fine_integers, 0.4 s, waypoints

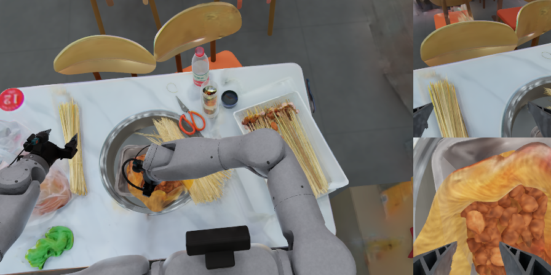R 332 196 52, 4 28 -96, 93 -37 -7, 36. L 457 430 233, 79 -20 -58, -25 -97 -2, 82. Camera 9 17 1285, 35 -2 -94, -10 -100 -1
33203,19623,5190,-24197,-16250,-2813,3580,45690,43017,23266,26803,-3609,13889,8246

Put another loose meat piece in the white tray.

33030,21471,-1087,-24218,-16252,-2747,3696,45689,43013,23263,26805,-3608,13885,8260
